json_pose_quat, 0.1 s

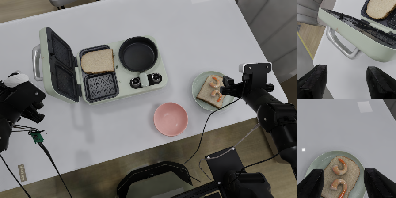R 320 -357 182, 71 -14 -69, -19 -98 0, 49. L 416 268 280, 76 -1 -65, -60 -40 -70, 49. Camera 146 -15 763, 30 -7 -95, -25 -97 -1
{"right": {"position": [0.320, -0.357, 0.182], "rotation": [0.039, 0.914, -0.089, 0.394], "gripper": 0.049}, "left": {"position": [0.416, 0.268, 0.280], "rotation": [0.225, -0.757, 0.500, -0.355], "gripper": 0.049}}

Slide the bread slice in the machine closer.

{"right": {"position": [0.322, -0.361, 0.197], "rotation": [0.045, 0.899, -0.092, 0.427], "gripper": 0.050}, "left": {"position": [0.443, 0.241, 0.305], "rotation": [0.190, -0.791, 0.445, -0.375]}}
